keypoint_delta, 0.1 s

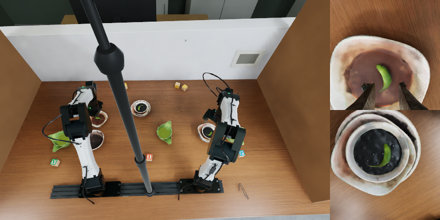R 287 851 466, 0 100 0, 80 0 -61, 100. L -411 947 595, -16 99 6, 30 -1 95, 23. Camera 995, 2 83 56, 100 -2 0

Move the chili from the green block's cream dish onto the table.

R500500500497500503504500498 L499513500504500500501499492
